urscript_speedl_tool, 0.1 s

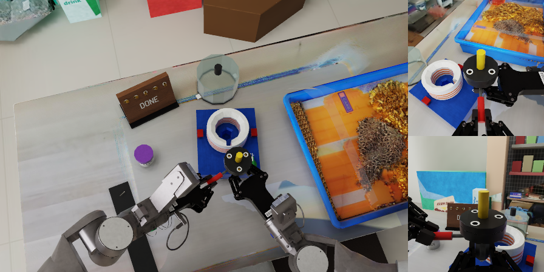R 73 840 249, -58 -1 81, 81 0 58, 20. L 13 810 204, 71 50 51, 58 1 -82, 10. Camera 985, 0 93 36, 100 0 0

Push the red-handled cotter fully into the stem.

speedl(in_tool([0.000, 0.000, 0.000, 0.00, 0.00, 0.00]), a=5) # right
rq_move(255) # right
speedl(in_tool([0.020, -0.003, 0.027, 0.00, 0.00, 0.00]), a=5) # left
rq_move(255) # left
